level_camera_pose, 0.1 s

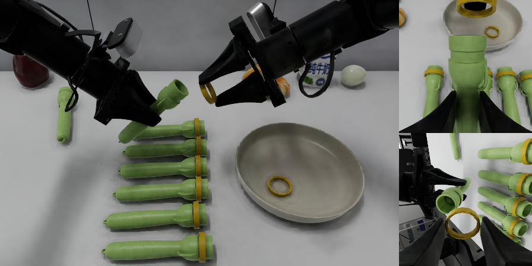R 27 267 382, -85 53 -5, 53 85 -2, 38. L -70 318 386, 74 67 -1, 2 -4 -100, 21. Camera 429, 1 68 73, 100 -1 0
R507567346415553495553585498038 L483580347574567499502496400021

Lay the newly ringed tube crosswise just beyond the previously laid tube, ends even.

R504564347412547497547588498024 L484577347577564495495498400004
